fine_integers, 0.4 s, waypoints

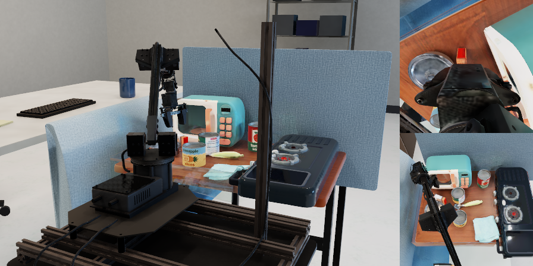R 393 180 84, -5 -20 -98, 93 -37 3, 40. Camera -730 -507 384, 85 46 -25, 47 -88 0
39328,18029,8436,24829,16721,-2388,3971

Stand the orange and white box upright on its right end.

39139,18382,7636,24221,16190,-3827,4105
